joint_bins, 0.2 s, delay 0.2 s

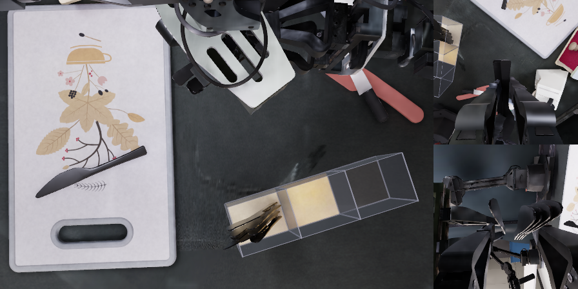R joints -2 -8 61 7 -52 87, 29 -50 222, 12 99 0, -1 0 -100, 41. L joints 0 24 -34 2 100 -36, 0 3 243, 1 -1 -100, 78 62 0, 10. Camera -116 -2 709, 7 -2 -100, 0 -100 2

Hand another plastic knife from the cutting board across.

128 128 128 128 127 128 0 128 129 127 128 129 128 13
